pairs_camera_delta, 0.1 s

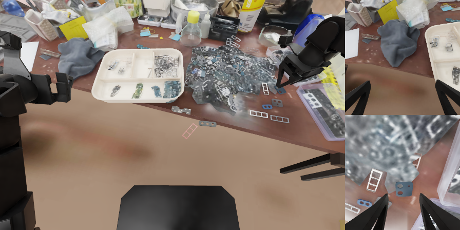R 361 -103 488, -5 51 86, 94 -28 22, 47. L -321 -96 400, -9 -45 89, 99 7 14, 99. Base. Camera 408, 0 -50 -87

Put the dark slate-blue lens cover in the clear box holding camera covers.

R: position x=+1 y=+4 z=+5 rotation rx=-0.2 ry=+0.0 rz=+0.3 grip=+1 | L: position x=+0 y=+0 z=+0 rotation rx=-0.1 ry=+0.0 rz=+0.0 | base forward=+0 left=+0 turn_left=+0.0
